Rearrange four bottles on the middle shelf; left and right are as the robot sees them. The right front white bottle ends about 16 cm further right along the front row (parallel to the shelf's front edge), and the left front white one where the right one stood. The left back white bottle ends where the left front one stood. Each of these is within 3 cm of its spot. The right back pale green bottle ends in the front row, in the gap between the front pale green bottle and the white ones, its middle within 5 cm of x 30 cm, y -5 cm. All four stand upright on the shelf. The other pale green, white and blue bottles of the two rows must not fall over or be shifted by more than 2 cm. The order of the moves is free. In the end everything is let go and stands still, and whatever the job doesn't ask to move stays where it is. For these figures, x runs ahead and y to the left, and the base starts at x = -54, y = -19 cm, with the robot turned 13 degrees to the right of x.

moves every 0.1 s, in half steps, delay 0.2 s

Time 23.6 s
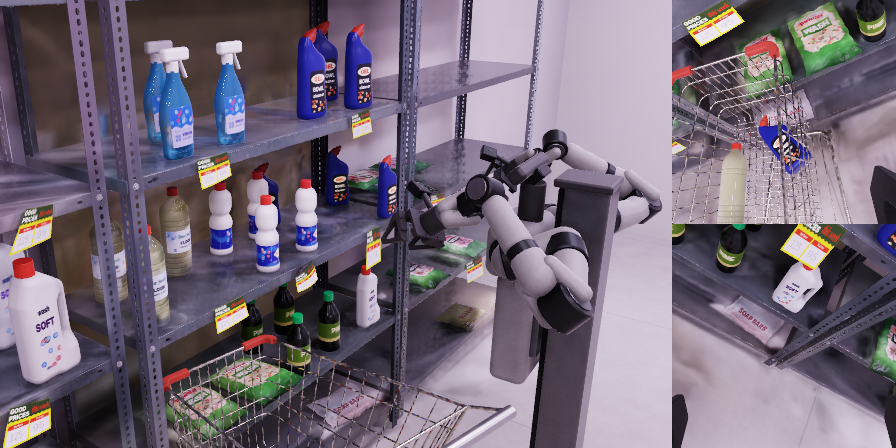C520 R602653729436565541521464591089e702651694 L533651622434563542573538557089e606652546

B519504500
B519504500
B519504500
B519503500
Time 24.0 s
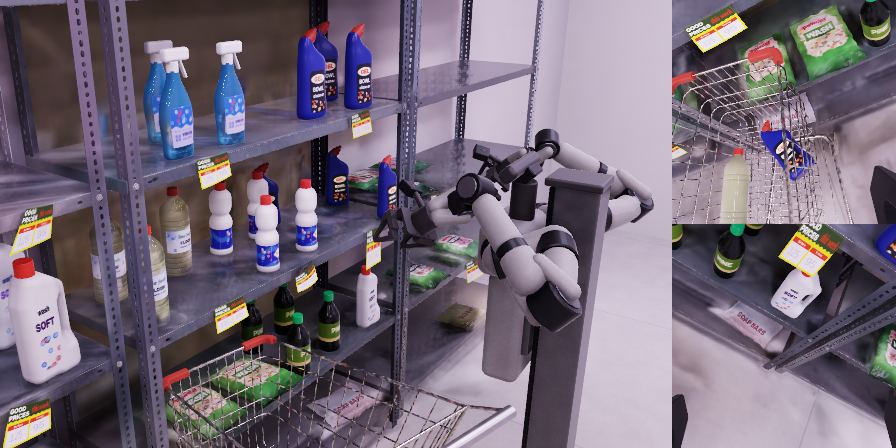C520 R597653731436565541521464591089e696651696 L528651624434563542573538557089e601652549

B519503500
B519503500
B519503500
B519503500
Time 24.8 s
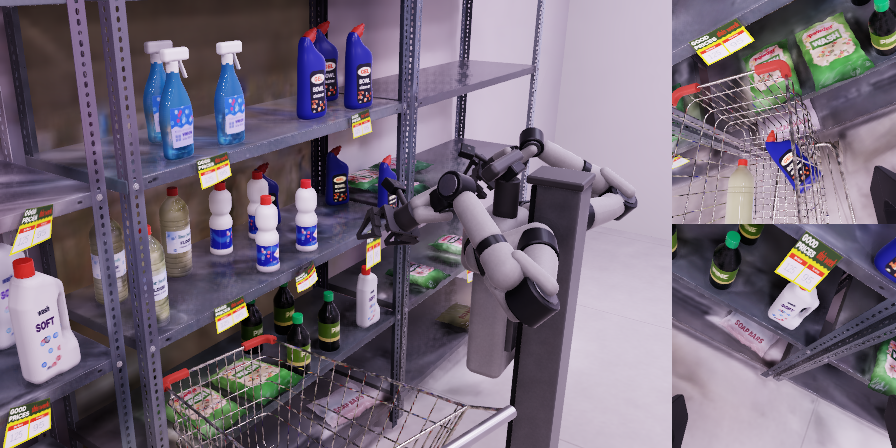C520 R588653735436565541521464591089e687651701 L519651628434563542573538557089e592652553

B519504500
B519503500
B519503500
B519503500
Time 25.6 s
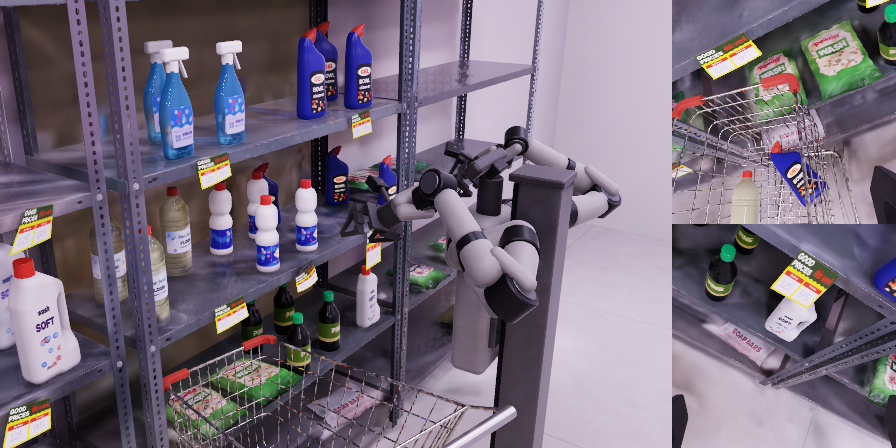C520 R579653740436565541521464591089e678651705 L509651633434563542573538557089e583652557

B519504500
B519504500
B519504500
B519503500
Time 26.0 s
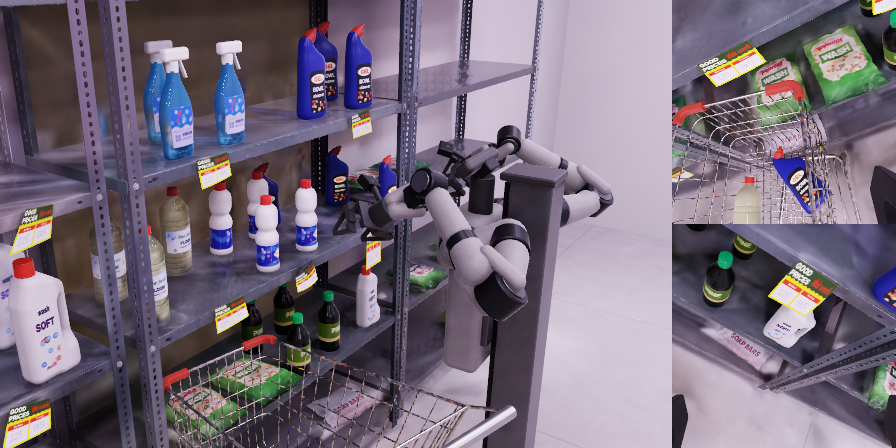C520 R574653742436565541521464591089e674651707 L505651635434563542573538557089e578652559

B519503500
B519503500
B519503500
B519503500
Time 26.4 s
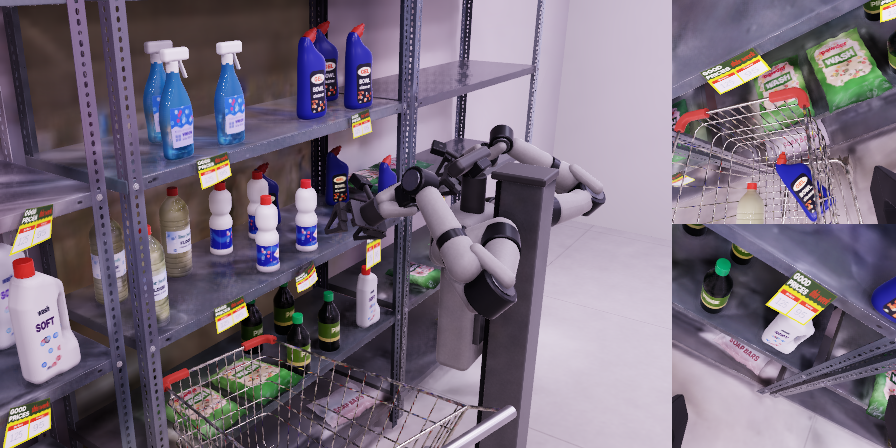C520 R570653744436565541521464591089e669651709 L500651637434563542573538557089e574652562

B514503500
B509502500
hold
hold
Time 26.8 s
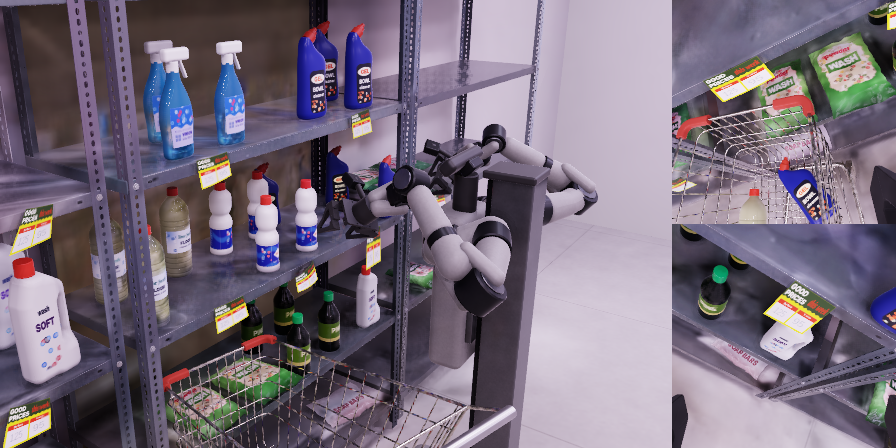C520 R565653746436565541521464591089e665651711 L496651639434563542573538557089e570652564

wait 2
R483500504500494507500 L478500521505500497500
R465502508498490516500 L458500542512498492500
R467502505497490514500 L457506537509498492500
R469502511498490516500 L460510538510500493500
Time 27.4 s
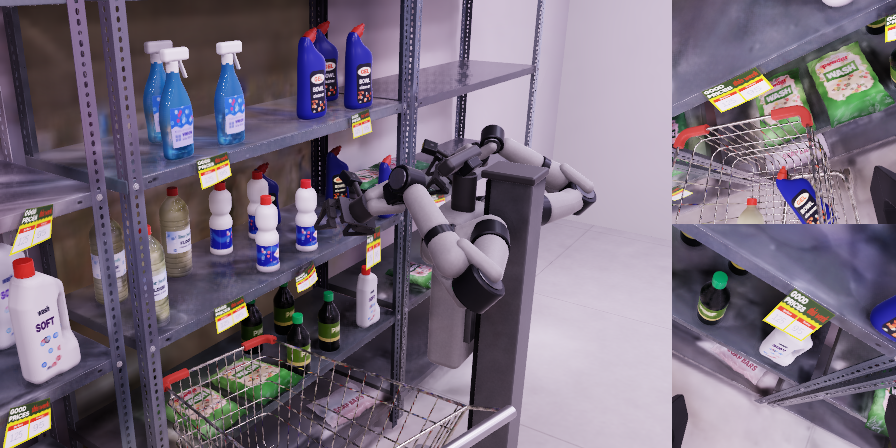C520 R563653747433563539520464591089e664651712 L493650642435561544573536558089e568649564

R463504512498488518500e505508485 L454508547513500494500
R460510512496486519500e505502482 L448508553513500494500
R476512506495492510500 L466508536508500495500
R474518505494492509500 L468512535511502495500
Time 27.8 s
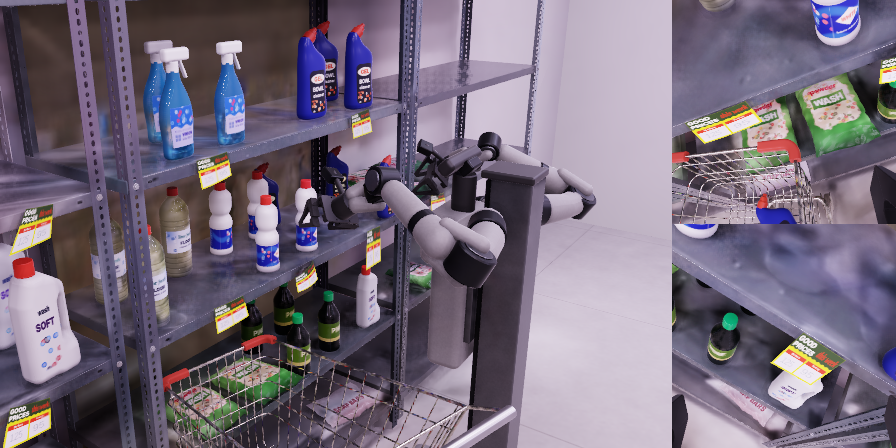C520 R556654749424556534517467593089e664654711 L485650650437560549574528561089e564638566

R463514510495488515500 L457512544517502496500
R458520513494486516500 L450516552517504496500
R474510507496492512500 L469514537512504497500
R468514506496490512500e497468499 L472518537516506499500
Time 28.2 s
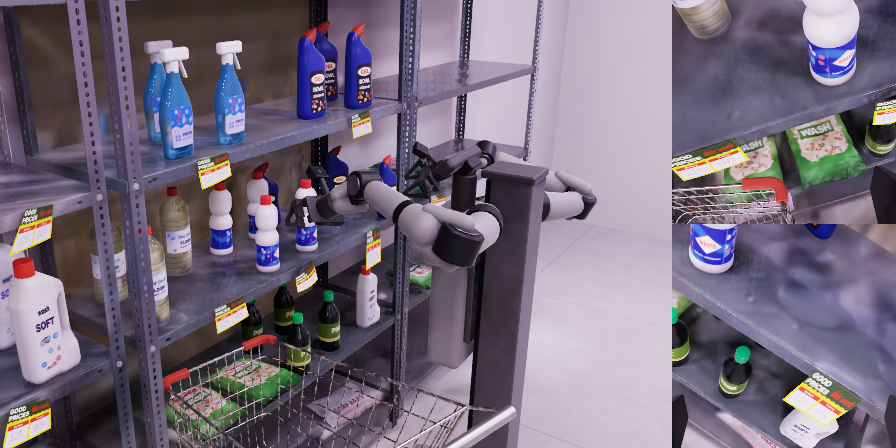C520 R548656750415546525513471595089e664654710 L476651660439555557575520563089e558629570

R452518507493486519500e493450507 L463520550524508501500
R457532507489486512500 L463524546519508500500
R451530506490486514500 L471528540521512503500
R439524502490484521500 L474526541526514507500
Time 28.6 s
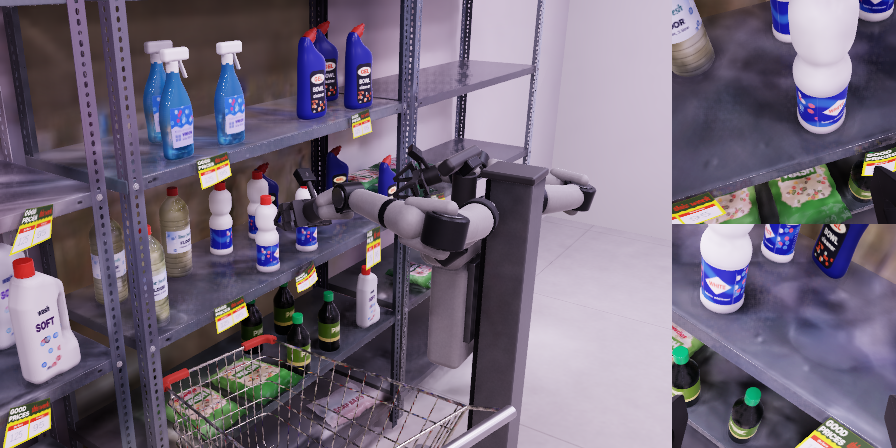C520 R540658752408536517509477597089e663648711 L468654669441546566578511562089e551623573

R454528499490488511500 L483528525518510502500
R454526499492490510500 L489524524518510505500
R437520495489488519500 L490524525524512508500
R446534494488490510500 L493528519518510505500
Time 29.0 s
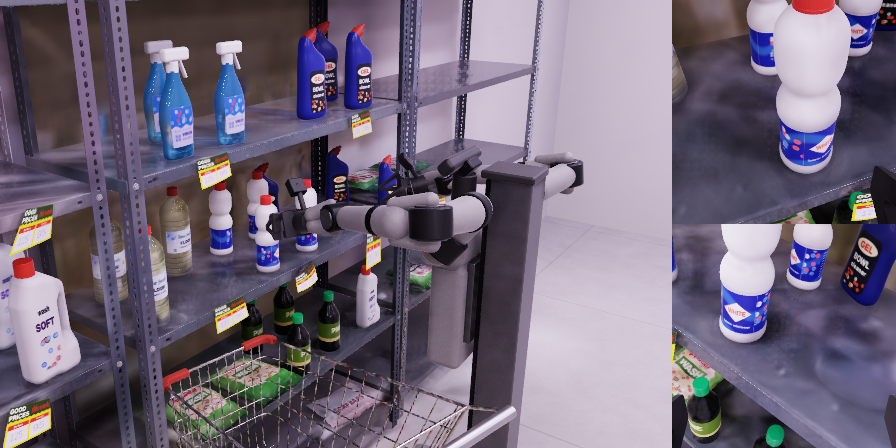C520 R530662752403525505501483599089e656634719 L464658676445532577582504557089e545621576

R446532487487490509500 L497530514515510505500
R444518491487492513500e425480572 L498522516520512509500
R446522490488492510500e432498571 L500524512516510506500
R466528491488496508500 L503526508509508503500e467512505
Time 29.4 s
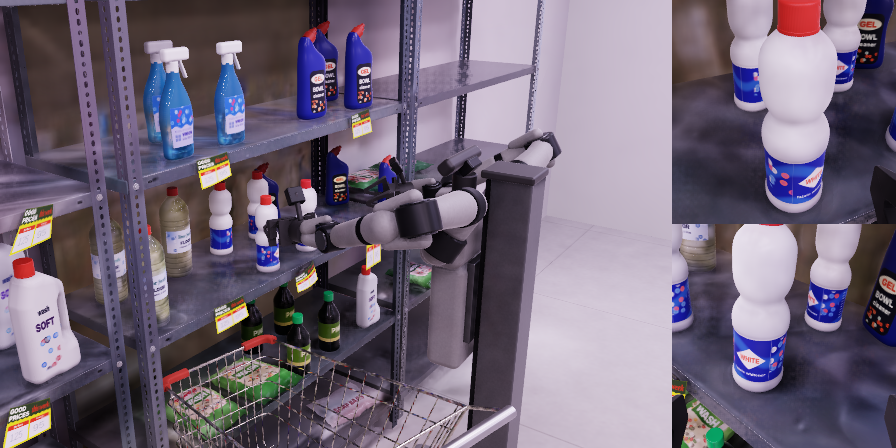C520 R518664751401513497495490599089e641621730 L462661679449516585586501551089e539620579

R478536495489500502500 L503514508509506503500e473514499
R473508491494498506500 L500514500510504501500
R473500496495498508500 L503520498507502500500
R479504497496500505500 L504508502507504503500
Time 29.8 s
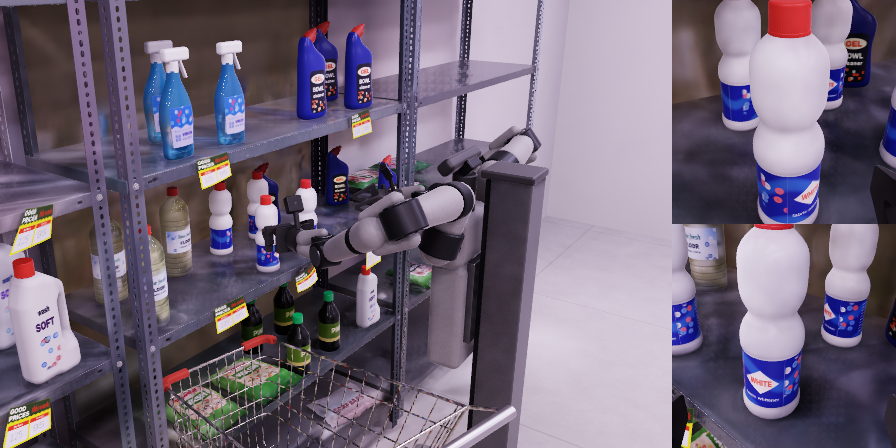C520 R511668749400507493493497600089e631621740 L461664681453507588588501548089e532621580

R483504499 L505510504
R483500499497502502500e488512518 L501508502504504502500
R484498501496500505500e488514518 L502506503505504504500
R489510498495500503500 L502510503
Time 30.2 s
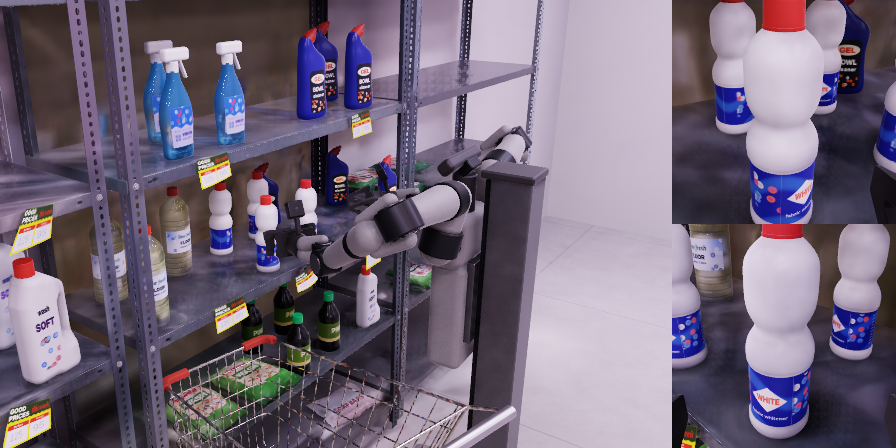C520 R507668748400504492491498600089e626621744 L462665681454503589589500546089e530622581

R492512498 L505508504503502501500
R494504499 L501504502
L500504500
R501500504
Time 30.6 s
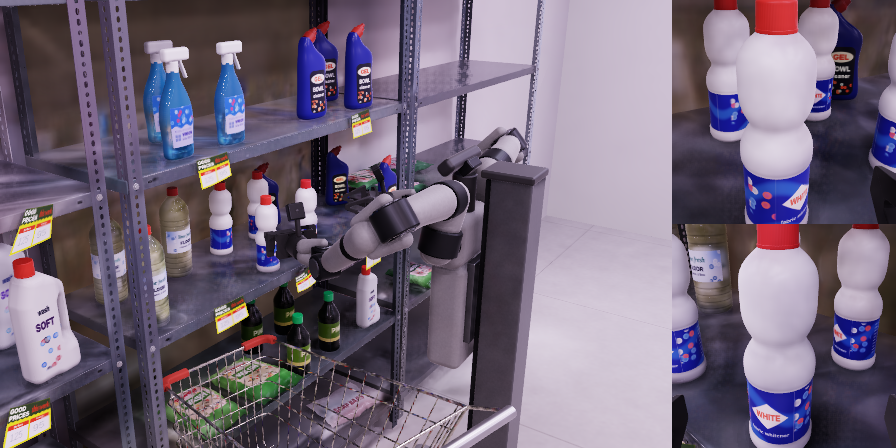C520 R504667748400501492492500600089e623623746 L462666682456499590590500544089e528622582

hold
hold
R470500498498500501500 L488500525500504500500
R441498493498496501500 L473500551500508500500
R447498484500494500500 L479498545500508500500
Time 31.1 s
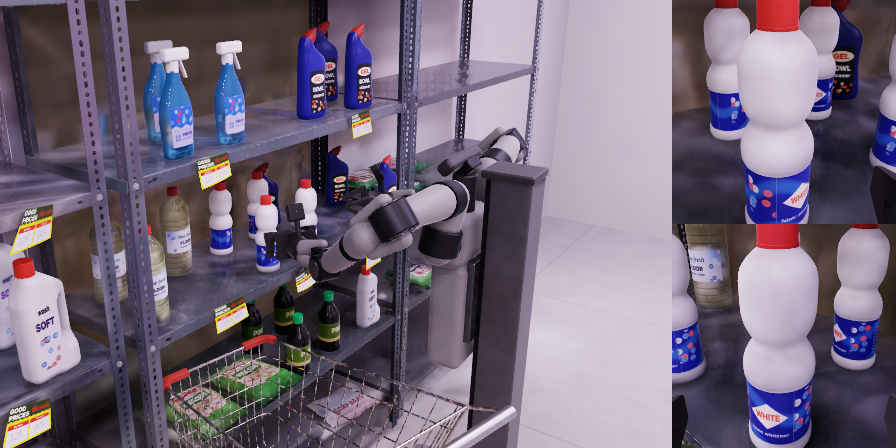C520 R503668748400501492492500600089e622623747 L462667682456500590590500544089e527622583

R449500488 L484498546
R437500491 L476498551500502500500
R437498491497498499500 L477496556
R438500481 L478498557
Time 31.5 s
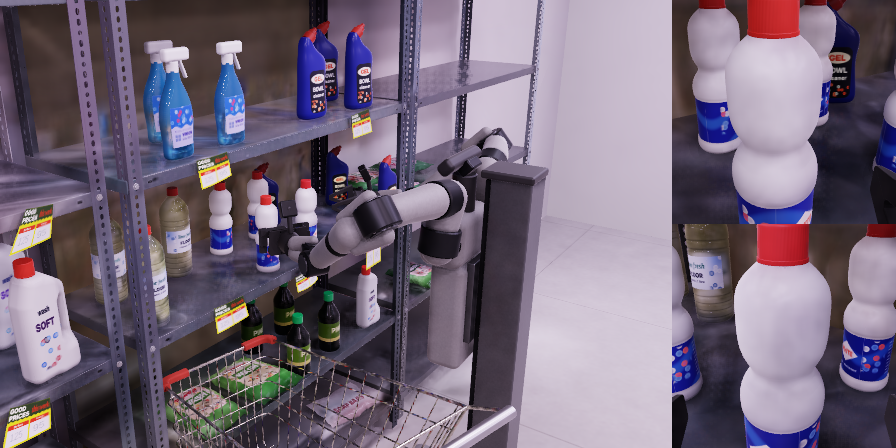C520 R492667747400500491491499600089e612624751 L457666691460500591591501540089e519622589

R440504492 L475502554
R457502492 L486502540
R465504490 L489506531
R465504494 L482506528
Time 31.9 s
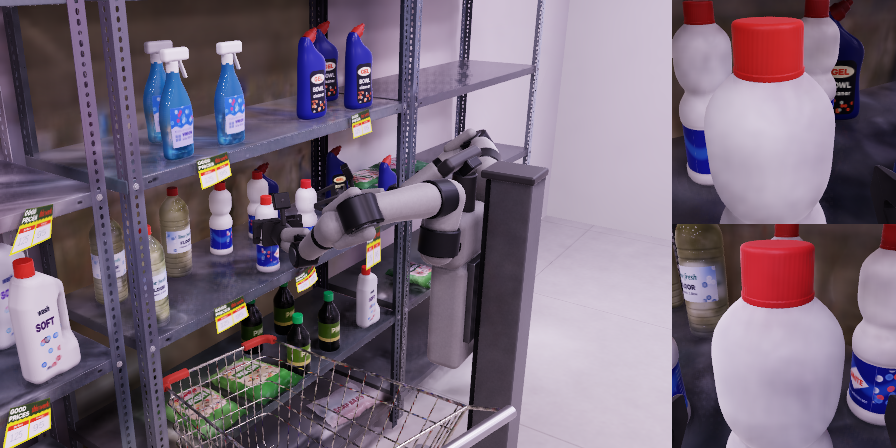C520 R480665745401499489489500599089e602626754 L453665702461499592592501539089e511623596

R471500495 L485502524
R485502495500500500460 L495502515499502498460
R496504501499500498460 L494504502499500498460
R500502500499500498460e495492496 L496502501499498498460
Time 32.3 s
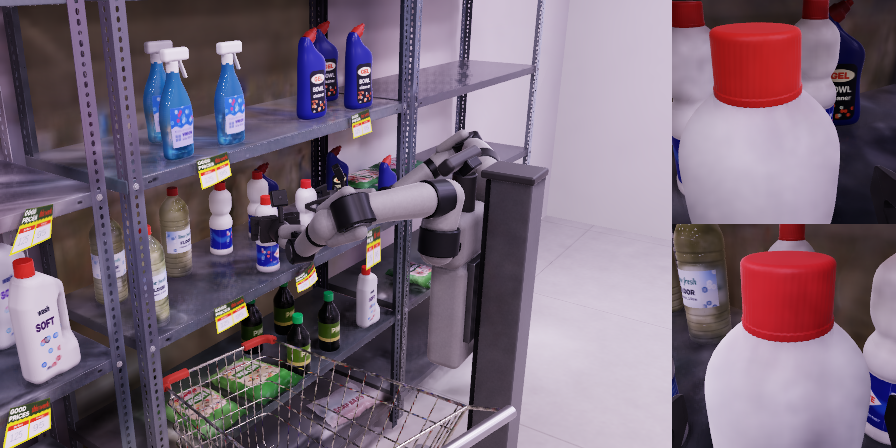C520 R474666744401499489489500599082e596627755 L451665707461499592592501539082e508624600

R499500498500500500460 L498502501499498498460
R499500498502498499460 L498502501499500498460
R499498498500498500460 L498502501499500498460
L500502500499500498460
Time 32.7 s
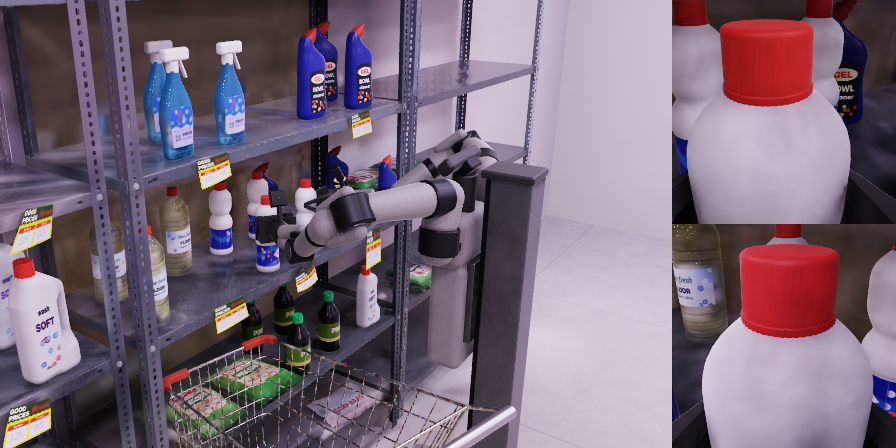C520 R474666744401500490490500599060e596627754 L451665707460499592592501540059e508624600

R501474497 L500476500
R500448500 L500450500
R499454498 L498460497
R499460498502500506490 L499464498505500504490
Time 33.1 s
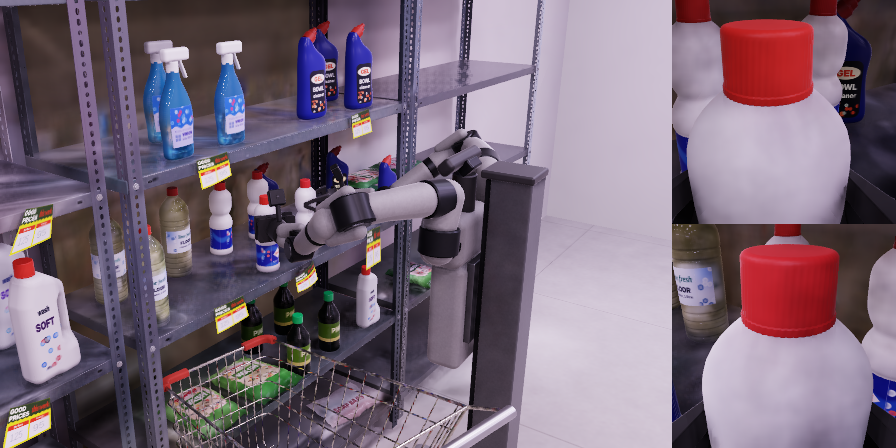C520 R474666744401502489489501599060e596626754 L450665707460502591591500540059e508624600

R498472497502500506490 L499470503506502506490
R498476497 L499470503506502506490
R497476499502500506490 L499470503506502506490
R497476499 L502470503506502506490
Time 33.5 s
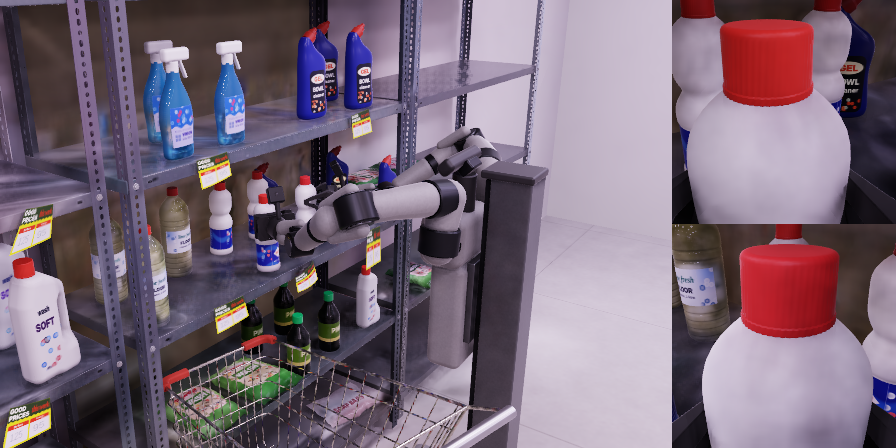C520 R474664744401503489489502599060e597624753 L450664706459504591591499541059e509623599

R497478499 L501474502506500506490
R497482499 L500482500
R500490500 L501492502
L500496500
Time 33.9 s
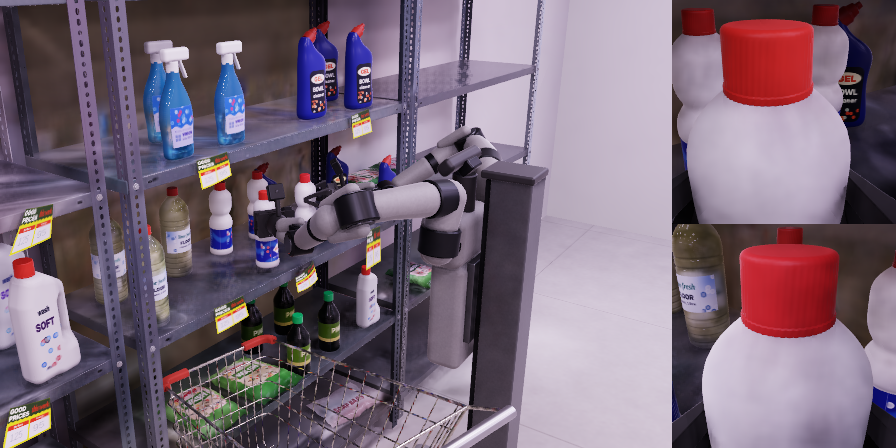C520 R474661744401501489489501599060e598624753 L450661706460501591591500540059e510622599

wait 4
R516500521 L517500527500504500490
R532500541 L533500550500510500490
R541502559 L546500570500512500490
R542506561 L547504572499512498490
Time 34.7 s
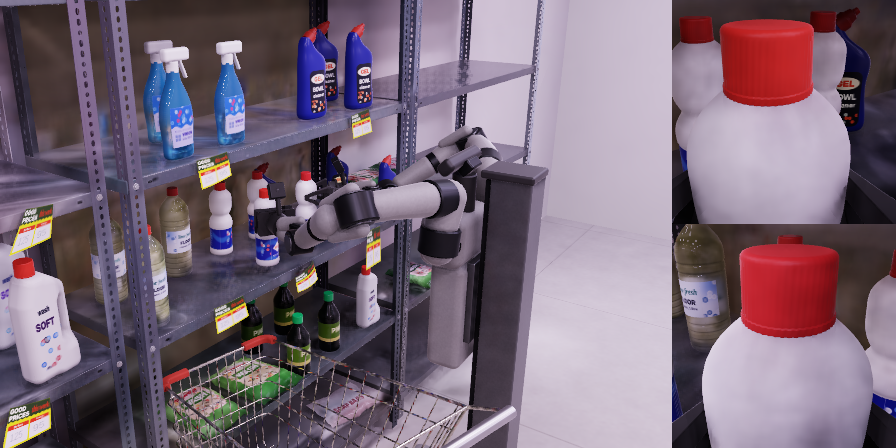C520 R475660746401500488488501599060e599624753 L451660708461500592592500539059e509622600

R540506555 L542508565498510497490
R540508558 L541510564498510497490
R541510559 L541512564496510498490
R544510560 L542512565496510498490
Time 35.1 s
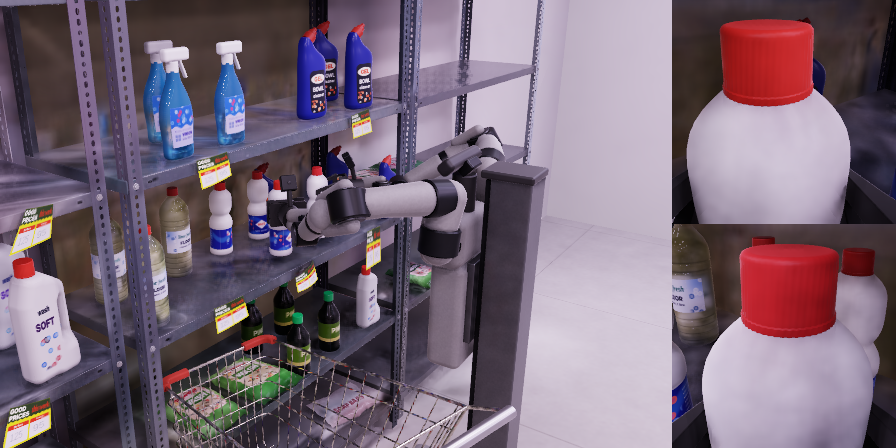C520 R483659756401500488488500599060e608623752 L459658722468499595595500532059e505622607

R543510558 L541512564496510498490
R540512555 L539512560496508498490
R533512548 L532514553496506498490
R523510532 L521514536
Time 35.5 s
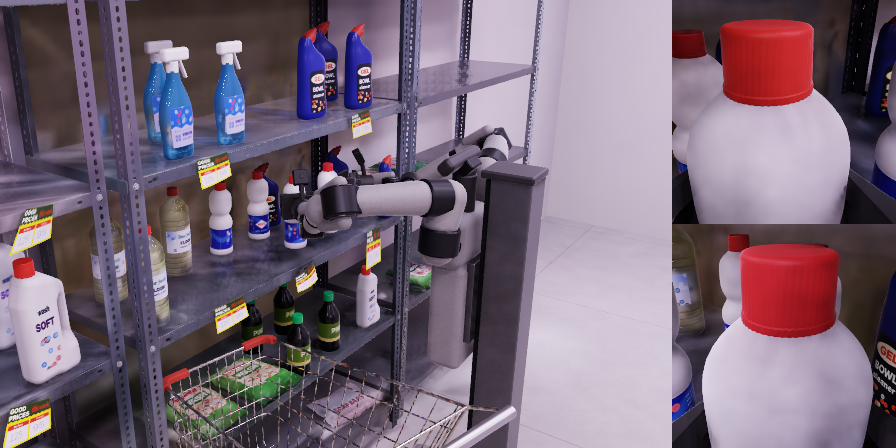C520 R491659767401500488488500599060e614623751 L469658735476499597597500524059e501623614

R517514522 L516518528498502497490e497496533
R514516517 L512522523496502498490e497496533
R513518520 L512518523
R512516518 L514512522500502500490
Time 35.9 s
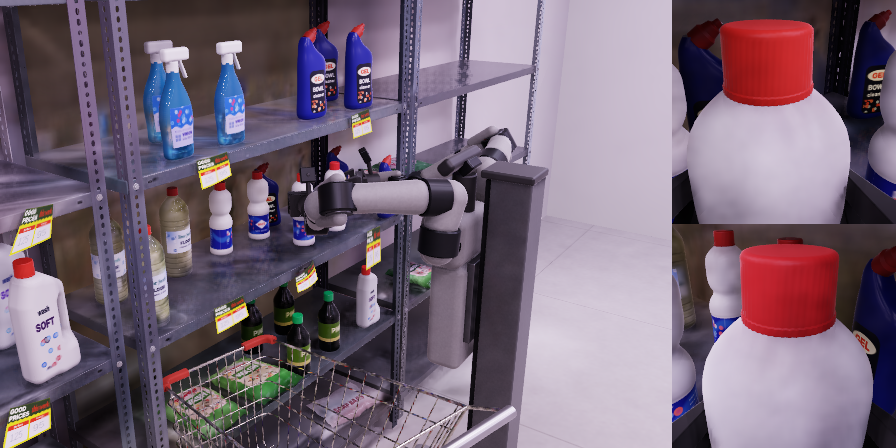C520 R495661773401500489489501599060e617624750 L474660742480500598598499520059e500624621

R508518512 L505516511
R503520505 L501520504
R503524501 L497524502
R502526499 L494526499e503498515
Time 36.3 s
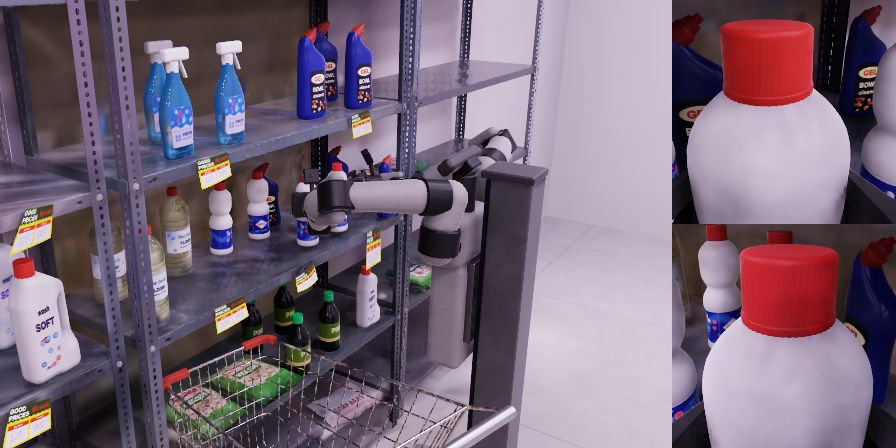C520 R497662775401500489489501599060e617624750 L477661745481500598598500519059e499624624

R502526499 L497528499e504496517
R500522500 L501520502
R499516498501500497531 L501508504500500500532
R499512498501498497531 L500510500497500499532
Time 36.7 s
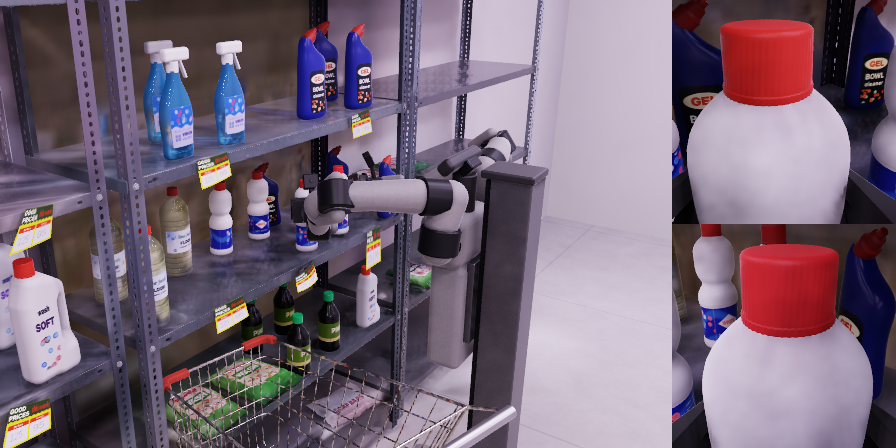C520 R498665776400499490490501600060e617625751 L476665745480500598598500520059e499624627

R499512498501498497527 L497510499497500499527
R502524499498500494507 L498522497493500497507
R503530498497500492500 L498530497493500497500
R501524497498500494500 L498530497493500497500
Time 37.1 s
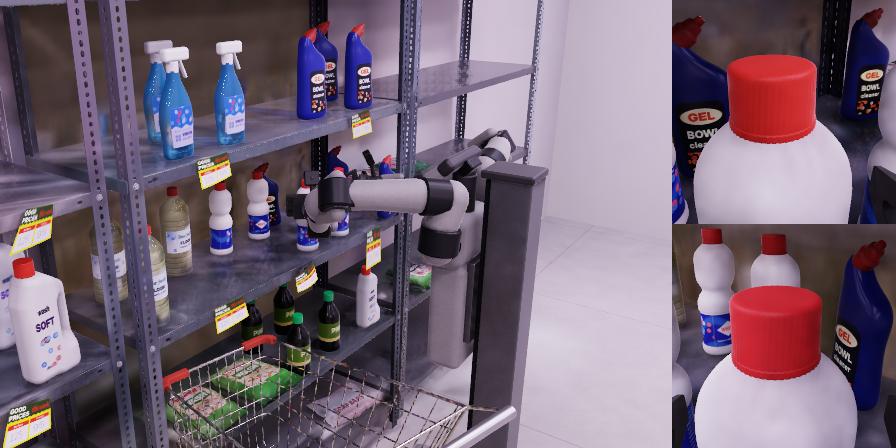C520 R498663777401498490490500600089e617625751 L476662746481497598598501519089e499623627

R501518497 L498522497
R502512499 L499514498
R501508502 L500514500
R501506502 L500510500
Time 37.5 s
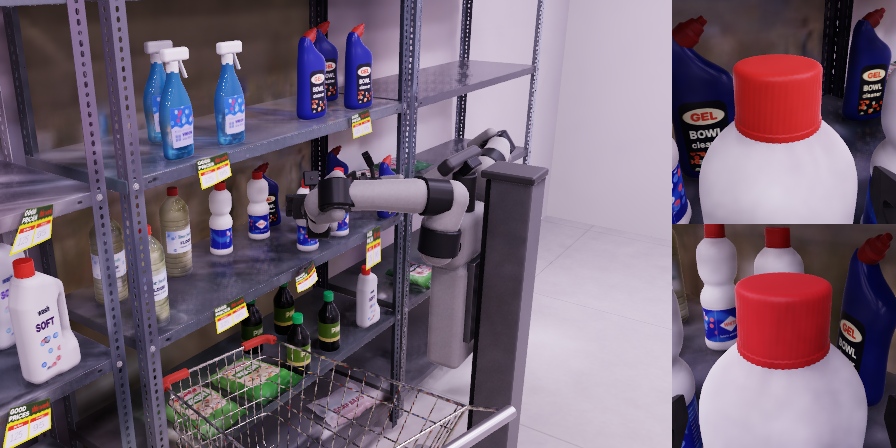C520 R497664776401499489489500599089e616625751 L476662746481497598598501519089e499624627

L502506499
hold
hold
hold
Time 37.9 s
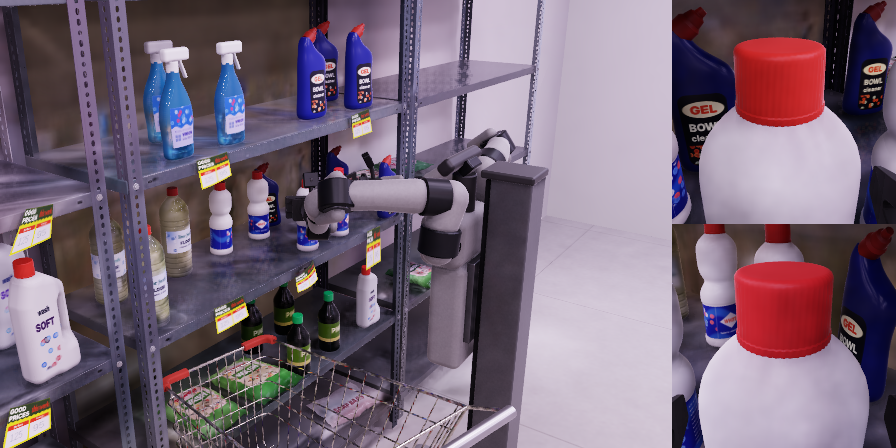C520 R498665776401500489489500599089e617625751 L476664746481499598598501519089e499624627

hold
R528500503 L505500471
R557500506 L511500440
R559496510 L507498441
R559484510 L498480456
R563484502 L499484458504498502500
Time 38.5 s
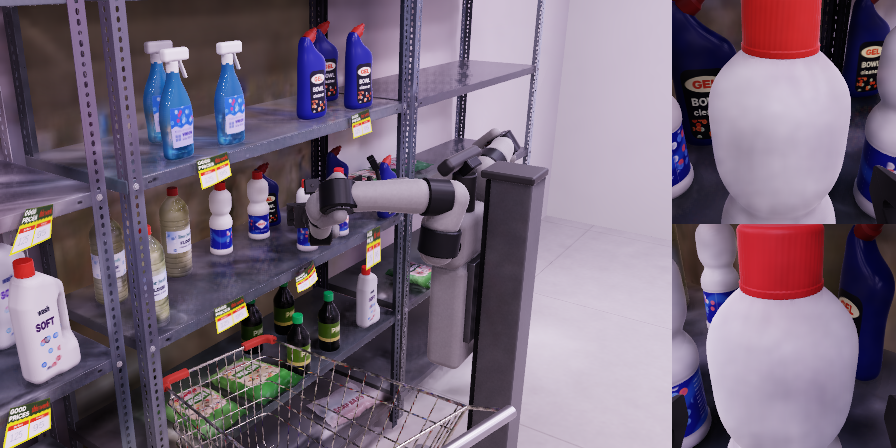C520 R504668777400502491491502600089e621625749 L477668738480502598598499520089e501623622

R573490503 L500488452
R548490507 L496492469
R537486502 L473486473504496502500e513488487
R540486495 L454488466504492502500e513490484
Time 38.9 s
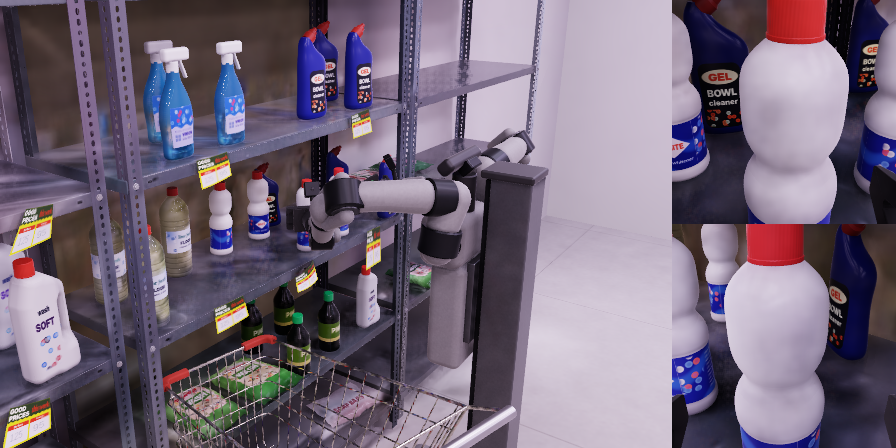C520 R517667779400502491492501600089e629624744 L477667730479502598598499521089e503621615

R549490499 L443490461503488501500
R534490504 L435490463503488501500
R511488498 L430494467501488502500
R499488496 L424494468501486502500
